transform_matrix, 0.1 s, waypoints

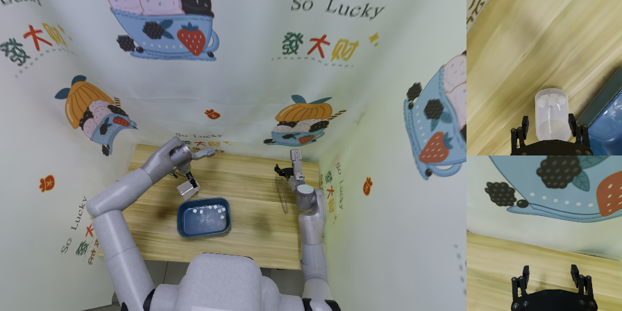R 563 -228 142, 79 14 -60, 17 -99 -1, 70. L 489 222 95, 0 -1 -100, -75 -67 1, 68. Camera 74 -11 1181, 46 3 -89, 6 -100 0
right matrix: 0.594 0.166 0.787 0.563 0.093 -0.986 0.138 -0.228 0.799 -0.008 -0.601 0.142; gripper: 0.070
left matrix: 0.665 -0.746 -0.001 0.489 -0.746 -0.665 -0.009 0.222 0.005 0.007 -1.000 0.095; gripper: 0.068

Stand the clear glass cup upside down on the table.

left matrix: 0.664 -0.736 -0.133 0.502 -0.723 -0.677 0.140 0.200 -0.193 0.003 -0.981 0.087; gripper: 0.069
